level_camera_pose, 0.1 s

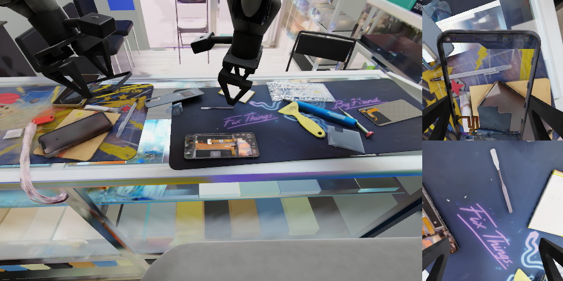R 60 275 423, -9 99 5, 31 -2 95, 89. L -235 235 384, 33 94 -9, -25 -1 -97, 75. Base. Camera 356, 0 73 68, 100 0 0
R515569356491599505531498595089 L441559346533594491475499403075 B500500500

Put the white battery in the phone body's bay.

R519568368489599509543497590090 L441559346533594491475499403069
